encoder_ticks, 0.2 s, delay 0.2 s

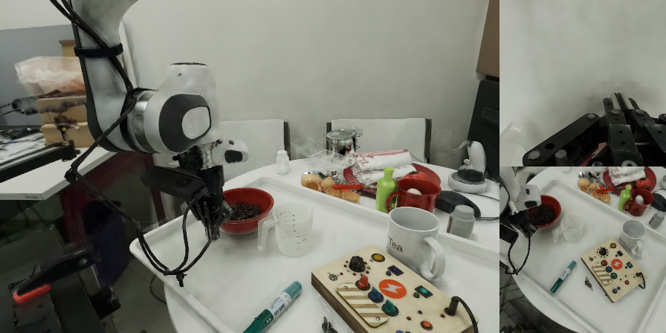R joints 10 39 1 -138 -13 176 15, 441 110 46, -2 0 -100, -17 99 0, 5. Camera 159 -362 425, 60 70 -39, 74 -67 -8
2167,2487,2056,483,1896,4048,2214,5

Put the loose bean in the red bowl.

2140,2427,2107,594,1925,3880,2194,0
